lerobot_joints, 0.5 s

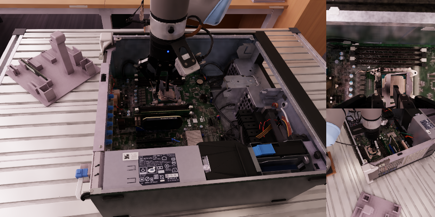R joints 57 -103 144 -129 -91 -32, 320 -49 45, 0 0 -100, 1 100 0, 24. Camera 738 -127 483, -60 13 -79, 12 99 7
{"j1.pos": 57.3, "j2.pos": -103.3, "j3.pos": 143.7, "j4.pos": -128.9, "j5.pos": -90.5, "j6.pos": -31.9, "grip.pos": 27}

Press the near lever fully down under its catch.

{"j1.pos": 55.6, "j2.pos": -100.1, "j3.pos": 145.0, "j4.pos": -133.1, "j5.pos": -90.7, "j6.pos": -33.7, "grip.pos": 27}
